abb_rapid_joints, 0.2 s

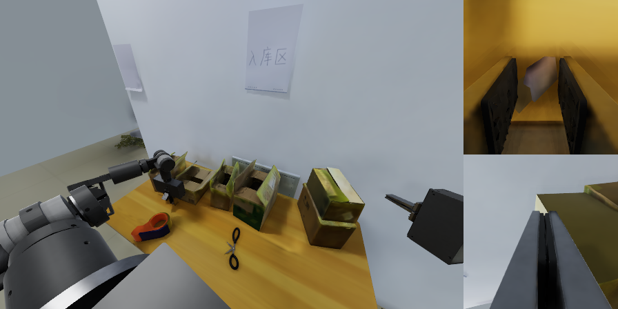R joints 145 -78 56 79 50 -44 -96, 709 -186 302, 71 66 -25, -23 -11 -97, 0. L joints -91 -32 101 -100 -56 87 152, 405 634 13, 0 1 -100, -23 97 1, 22. Torso joints 490. Base. Head 36 32. Camera 129 43 680, 69 49 -53, 58 -81 0
T_ROB_R: MoveAbsJ [144.7,-78.3,56.0,78.8,50.2,-44.3,-95.6], vmax, fine, tool0;
T_ROB_R: g_MoveTo 0.0;
T_ROB_L: MoveAbsJ [-90.6,-32.0,100.6,-99.9,-56.3,87.1,152.4], vmax, fine, tool0;
T_ROB_L: g_MoveTo 22.2;
Set_torso [490.4];
Set_base [0.0,0.0,0.0];
Set_head [35.9,32.0];

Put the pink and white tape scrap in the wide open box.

T_ROB_L: MoveAbsJ [-90.1,-32.0,100.3,-100.2,-56.3,86.9,152.4], vmax, fine, tool0;
T_ROB_L: g_MoveTo 0.0;
